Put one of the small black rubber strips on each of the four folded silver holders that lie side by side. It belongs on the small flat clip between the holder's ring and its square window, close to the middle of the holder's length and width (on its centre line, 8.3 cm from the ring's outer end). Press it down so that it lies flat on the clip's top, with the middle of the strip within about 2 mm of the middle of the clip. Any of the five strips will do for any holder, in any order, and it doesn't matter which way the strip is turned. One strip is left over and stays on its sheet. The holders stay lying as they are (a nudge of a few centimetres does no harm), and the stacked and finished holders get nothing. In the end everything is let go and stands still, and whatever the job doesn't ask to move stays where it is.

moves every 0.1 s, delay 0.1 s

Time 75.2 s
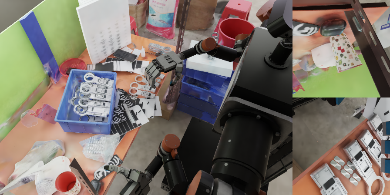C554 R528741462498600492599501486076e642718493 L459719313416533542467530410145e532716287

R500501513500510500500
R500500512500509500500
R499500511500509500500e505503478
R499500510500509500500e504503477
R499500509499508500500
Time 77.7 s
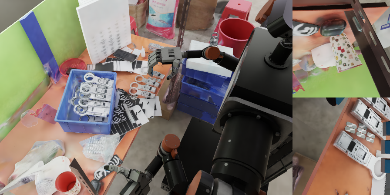C554 R526742478495600494585501447076e646720469 L459719313416533542467530410145e532716287

R499500501
R500501502500501500500
R500501502
R500502501500502500500
hold
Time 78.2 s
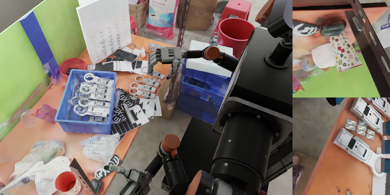C554 R525742479494600494584501445076e646720467 L459719313416533542467530410145e532716287

hold
hold
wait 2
R500499499500499500500
R500499497500498500500
R501499493500495500500
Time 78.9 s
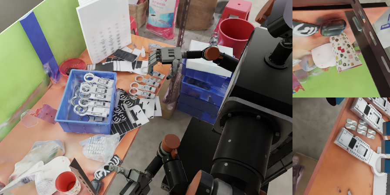C554 R526742479495600494584501446076e646720467 L459719313416533542467530410145e532716287

R503499490500493500500
R503499489500492500500
R503499487500491500500
R502499491500494500500
R502500491500494500500
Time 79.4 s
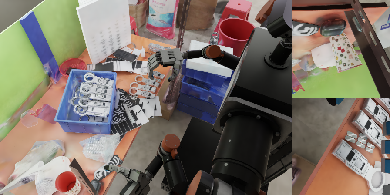C554 R527742473495600492590501457076e647721475 L459719313416533542467530410145e532716287

R503500487500491500500
R503500488501491500500
R502500488501491500512e495499511
R502500487500490500512e493499511
R501499487499490500506
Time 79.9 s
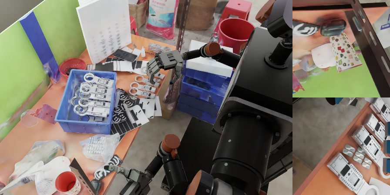C554 R528742466497600492596501474086e646720482 L459719313416533542467530410145e532716287

R501500493500494500500
R501500493500494500500
R501500487500491499500
R501500487501490500500
R500500492500494500500
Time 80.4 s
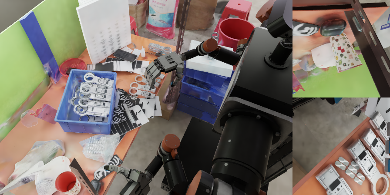C554 R529742460498600492599501489086e642719488 L459719313416533542467530410145e532716287

R500500492500494500500
R500500488500490500500
R500499487500489500500
R500499493500494500500e491498500
R499500492500494500500e489498499
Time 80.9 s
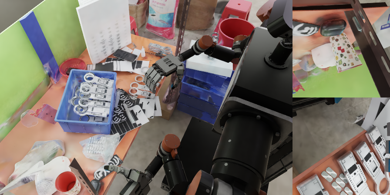C554 R529742455499600492600501503087e636717492 L459719313416533542467530410145e532716287

R499500487500491500500
R499499488500490500500
R499500489500491500500
R498500490500492500500
R498500490500492500500
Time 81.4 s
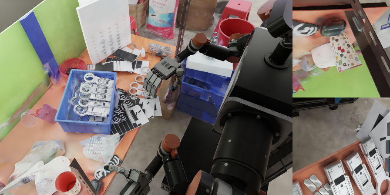C554 R528742449501600492598501519087e629715493 L459719313416533542467530410145e532716287

R498500493500494500500
R499502495500496500500
R499504495500496500500
R499504494500496499500
R499503495500496500500
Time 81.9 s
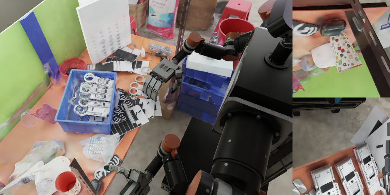C554 R527744445502600492596500528087e623713493 L459719313416533542467530410145e532716287

R499503496500496500500
R500502497
R499502497500498500500
R499503497
R500502498500498500500
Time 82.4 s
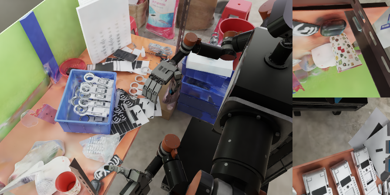C554 R527745444502600492595500532087e620712493 L459719313416533542467530410145e532716287

R500502498
R500502498500498500500
R500502498
R500502499
R500502499500498500500
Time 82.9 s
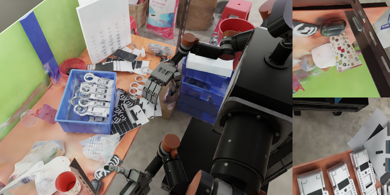C554 R526746443502600492594500534087e618711493 L459719313416533542467530410145e532716287

R500501498
R499501498
hold
R500501500500499500500
R500501499
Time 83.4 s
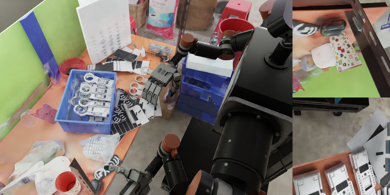C554 R526747442503600492593500536087e617710493 L459719313416533542467530410145e532716287

R500501499500498500500
R500502499
R500502499
hold
hold
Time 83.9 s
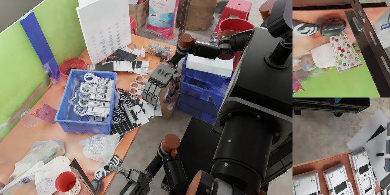C554 R526748442503600492593500538087e615709493 L459719313416533542467530410145e532716287

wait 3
R500501500500499500500
R500502501
R500502502500499500500
R500502501
R499502501500499500500
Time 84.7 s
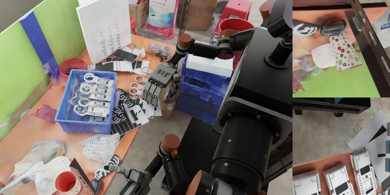C554 R526749442503600492592500539087e614709493 L459719313416533542467530410145e532716287

R500502501
R500501502500498500500
R500502502
hold
R500501501
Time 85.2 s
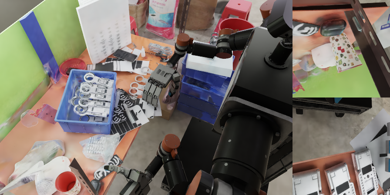C554 R526750443503600492591500541087e613708493 L459719313416533542467530410145e532716287

R500502501
R500502501500499500500
R500502501
hold
hold
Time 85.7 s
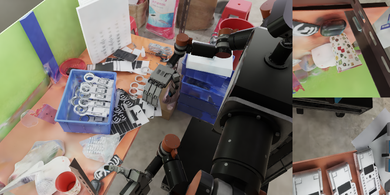C554 R526751443503600492591500541087e612707493 L459719313416533542467530410145e532716287

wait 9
R501501500
hold
R500501500
R500502500
hold
hold
hold
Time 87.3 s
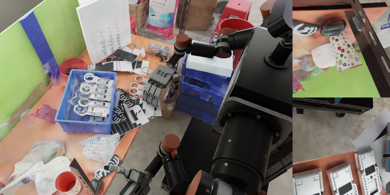C554 R526751443503600492591500542087e612707493 L459719313416533542467530410145e532716287

hold
hold
R500501500
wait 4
R499501499500499500495
R499500498500499500495
R499500498
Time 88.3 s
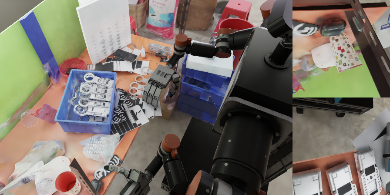C554 R526752443503600492591501542084e611707493 L459719313416533542467530410145e532716287

R499500498
R499500498500500500494
R499500498500500500494
R499500498
R499500498
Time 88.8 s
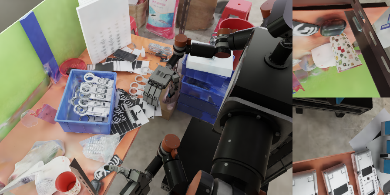C554 R525752442503600492591501542076e611706493 L459719313416533542467530410145e532716287

R498500498
R498500498
hold
hold
hold
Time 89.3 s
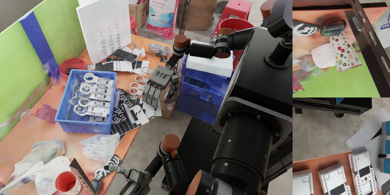C554 R525751441503600492591501542075e610706492 L459719313416533542467530410145e532716287

hold
R500500500500500500492
R499500499500500500492
R499500498
R499501498
R499501498
R499500498
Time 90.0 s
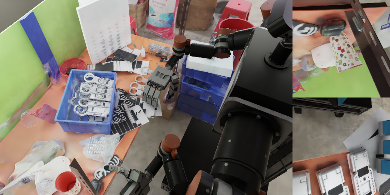C554 R524752440503600492591501542066e609706492 L459719313416533542467530410145e532716287

R499500498
R499500498
R499500498
hold
hold
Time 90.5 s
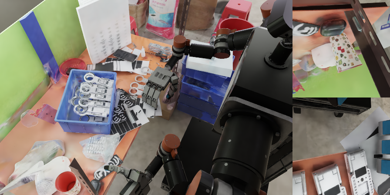C554 R524752439503600492591501542065e609706491 L459719313416533542467530410145e532716287

hold
hold
R500498500
R500496500
R500497500
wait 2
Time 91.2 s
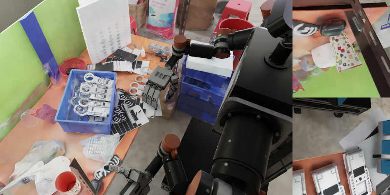C554 R524751439503600492590500543065e609706491 L459719313416533542467530410145e532716287

hold
R500500499499500499500
R500500500
R499499500499500498500
hold
hold
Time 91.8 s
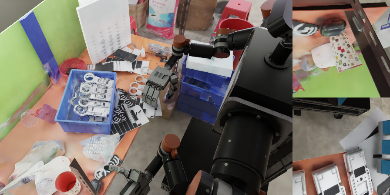C554 R524751439505599491591499542065e608705491 L459719313416533542467530410145e532716287

hold
hold
hold
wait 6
R499501500
R499502501
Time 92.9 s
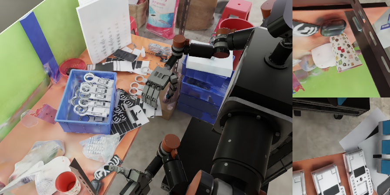C554 R524751439506599491591499542065e608705491 L459719313416533542467530410145e532716287

hold
hold
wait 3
R500501500
hold
hold
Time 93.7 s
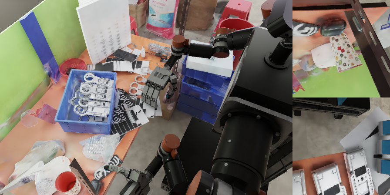C554 R523751439505599491591499542065e607705491 L459719313416533542467530410145e532716287

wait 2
R500501499500500500492
R499501498500500500492
R499500498
R499500498
R498500498
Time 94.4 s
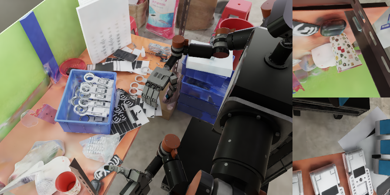C554 R523751439505599491591499542057e607704491 L459719313416533542467530410145e532716287

R498500498
R499500498
R499501498
R498501498
R498500498
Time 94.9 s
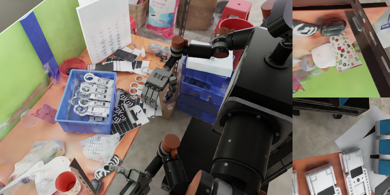C554 R522751437506599491591499542056e606704490 L459719313416533542467530410145e532716287

hold
hold
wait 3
R500498500
R500497500
R500498500
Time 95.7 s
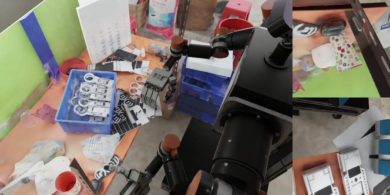C554 R522751437505599491590499543056e606704490 L459719313416533542467530410145e532716287

hold
hold
hold
R502499502499500499510
R503498505499500499510
R503498506500500500505
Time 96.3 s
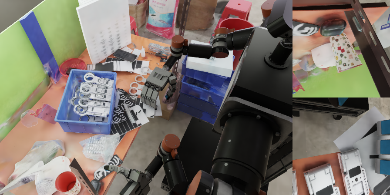C554 R522750438506599490590498543062e606704490 L459719313416533542467530410145e532716287

R503499504
R502499504500501499509
R502499504499501499509
R503500504499500500505
R503500504
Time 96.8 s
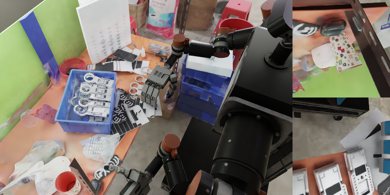C554 R524750440507599490591498542072e608705492 L459719313416533542467530410145e532716287

R502499503500500499510
R501499503500500499510
R501500503500500500505
R501500502
R501500502
